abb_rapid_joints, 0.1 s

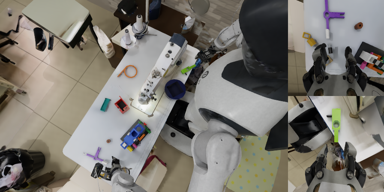R joints -57 21 -6 -127 -56 -6 -4, 128 -334 70, 27 44 -86, 85 -52 0, 53. L joints -24 10 56 -91 -3 -2 -20, 312 581 84, 49 1 -87, 17 -98 8, 55. Camera 237 308 1017, 12 -21 -97, -87 -50 0
T_ROB_R: MoveAbsJ [-57.1,20.6,-5.9,-126.7,-55.7,-6.1,-4.4], vmax, fine, tool0;
T_ROB_R: g_MoveTo 52.9;
T_ROB_L: MoveAbsJ [-24.0,10.0,56.4,-90.9,-2.5,-2.3,-20.1], vmax, fine, tool0;
T_ROB_L: g_MoveTo 55.1;

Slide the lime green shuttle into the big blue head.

T_ROB_R: g_MoveTo 53.6;
T_ROB_L: MoveAbsJ [-22.7,-7.5,60.5,-78.4,-14.6,-2.7,-27.8], vmax, fine, tool0;
T_ROB_L: g_MoveTo 55.6;
